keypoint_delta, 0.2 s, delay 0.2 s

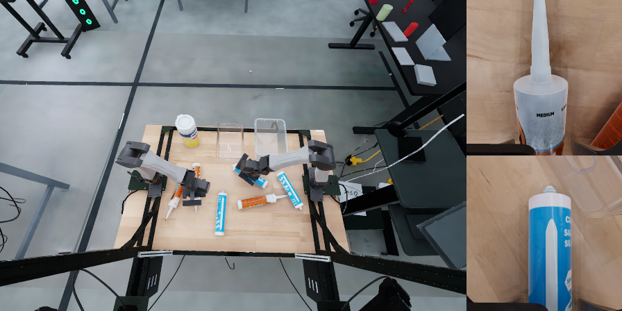R 132 1035 322, -28 94 19, 53 -1 85, 73. L -200 1034 282, -1 100 -1, -100 -1 -6, 73. Camera 1052, 1 91 41, 100 -2 0

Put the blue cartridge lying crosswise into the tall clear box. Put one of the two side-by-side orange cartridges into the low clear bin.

R500500501502501503497501495 L500501500505499500496499500
